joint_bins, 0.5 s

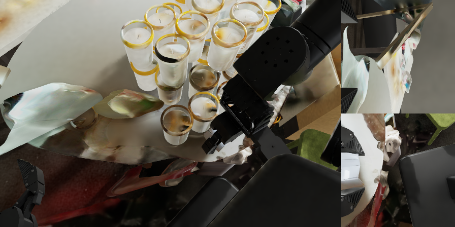R joints 25 -129 -8 -155 3 3 51, 202 -199 31, 0 0 -100, 21 98 0, 60. L joints 7 9 15 -157 13 70 -11, 479 237 173, 95 -15 -27, -16 -99 -1, 108. Camera 159 35 686, 29 -28 -92, -70 -72 0

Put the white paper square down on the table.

147 125 126 130 140 140 121 229 128 128 128 128 128 128 128 255
